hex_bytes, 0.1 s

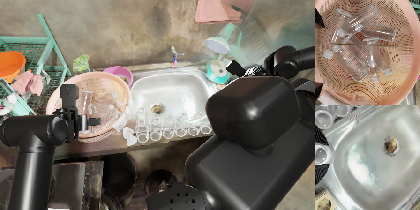R 336 790 625, -41 88 24, 49 -1 87, 28. L -269 699 419, -4 83 55, 100 1 6, 80. Camera 972, 1 81 58, 100 -2 0

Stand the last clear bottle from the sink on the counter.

7BE78E7D782F80D7A4C67800800800800800800276
